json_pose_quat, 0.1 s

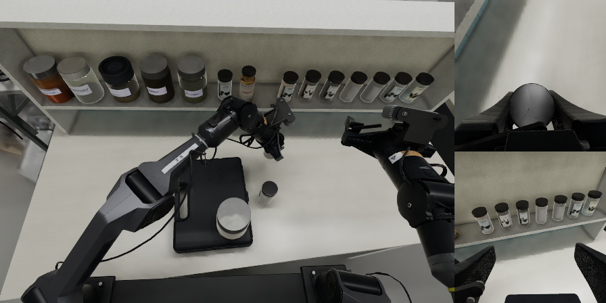R 300 -369 307, 89 -21 -40, -23 -97 -1, 99. L 381 -202 134, 16 -57 -80, -96 -28 1, 42. Camera 14 -21 694, 51 -5 -86, -5 -100 3
{"right": {"position": [0.300, -0.369, 0.307], "rotation": [0.059, 0.830, -0.098, 0.545], "gripper": 0.099}, "left": {"position": [0.381, -0.202, 0.134], "rotation": [0.192, 0.761, -0.568, 0.248], "gripper": 0.042}}

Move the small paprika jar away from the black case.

{"right": {"rotation": [0.060, 0.830, -0.099, 0.546]}, "left": {"position": [0.367, -0.219, 0.122], "rotation": [0.224, 0.694, -0.636, 0.252], "gripper": 0.000}}
